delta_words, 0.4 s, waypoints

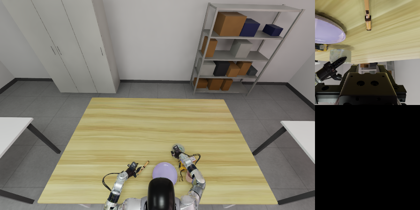R 154 1072 517, -38 64 67, -87 0 -50, 27. L -119 1011 370, 55 51 66, -77 0 64, 31. Camera 1144, 1 71 71, 100 -2 0

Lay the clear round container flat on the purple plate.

R up 7 away 2 tipaway 1 tipleft 1 close 27 L up 1 away 1 tipaway 0 open 1
